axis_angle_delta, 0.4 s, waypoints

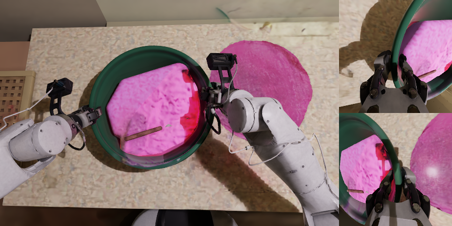R 562 -70 117, 53 36 -77, 15 -93 -33, 20. L 494 275 120, 51 -20 -84, 17 -93 32, 19. Camera 298 -1 854, 25 6 -97, 1 -100 -6

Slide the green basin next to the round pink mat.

right position: -1.3 -1.6 1.9; rotation: 0.44 -0.89 -0.11 2.7; gripper: 0.0
left position: -0.8 -1.8 1.6; rotation: -0.16 -0.99 -0.01 2.4; gripper: 0.0
